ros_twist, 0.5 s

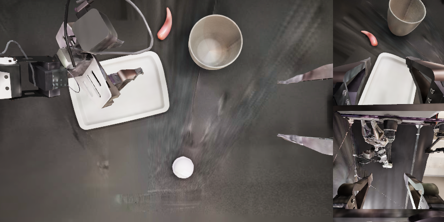R 6 -166 282, 0 100 -4, -100 0 -5, 68. L 106 69 127, 25 -63 -73, -84 -53 16, 58. Camera -2 0 719, 2 0 -100, 0 -100 0

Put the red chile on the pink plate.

right_twist: {linear: {x: 0.000, y: 0.000, z: 0.000}, angular: {x: 0.00, y: 0.00, z: 0.00}}
right_gripper: {position: 0.068}
left_twist: {linear: {x: 0.063, y: -0.061, z: -0.090}, angular: {x: 0.24, y: -0.05, z: 0.34}}
left_gripper: {position: 0.056}
